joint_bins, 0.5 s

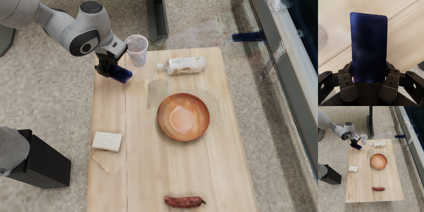R joints 31 17 7 -136 -5 152 31, 393 315 69, 0 -1 -100, -56 -83 1, 54. Camera 558 -309 931, 3 45 -89, 100 -8 -1

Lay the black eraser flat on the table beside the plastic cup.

136 143 128 135 123 135 140 44
